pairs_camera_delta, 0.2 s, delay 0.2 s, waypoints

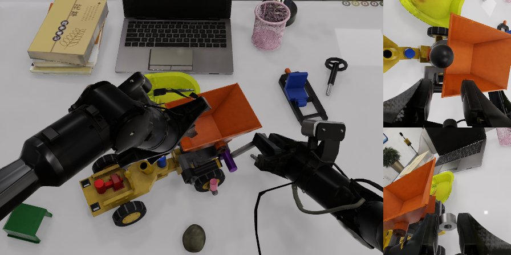R 136 24 697, -51 -48 72, 80 3 59, 20. L -22 19 641, 31 14 94, 80 -56 -19, 30. Camera 726, 0 -56 -83

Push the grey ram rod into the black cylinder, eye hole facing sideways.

R: position x=+0 y=-3 z=-2 rotation rx=+0.6 ry=-0.2 rz=+0.3 grip=-20 | L: position x=+1 y=-1 z=+0 rotation rx=+0.2 ry=-0.3 rz=-0.4 grip=+1
